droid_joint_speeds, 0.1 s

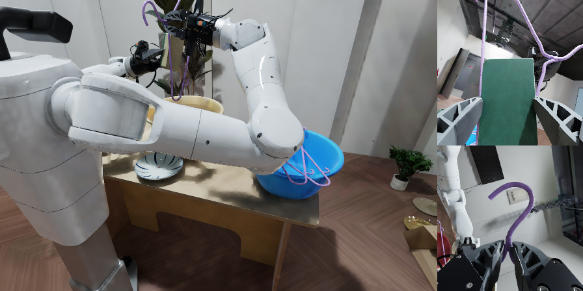R joints -34 -28 59 -103 51 -37 54, 376 -83 582, -3 99 14, 35 -12 93, 14. L joints 32 -49 -34 -89 -95 16 -51, 441 -39 483, -3 -94 34, -92 16 35, 58. Camera -286 -516 637, 79 33 -51, 38 -92 0

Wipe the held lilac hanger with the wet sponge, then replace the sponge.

[0.00, 0.00, 0.00, 0.00, 0.00, 0.00, 0.00, 1.00, -0.34, -0.36, -0.31, 0.36, -0.01, 0.49, 0.15, 0.78]
